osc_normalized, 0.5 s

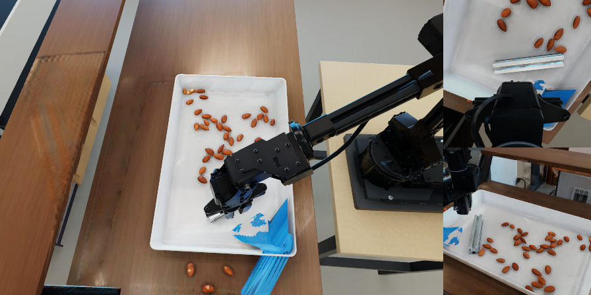R 305 121 75, 2 1 -100, -91 -42 -2, 13. Camera 320 241 541, 2 -44 -90, -100 -4 0

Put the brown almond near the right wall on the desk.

[0.034, 0.456, 0.003, 0.005, 0.003, 0.178, 1.00]
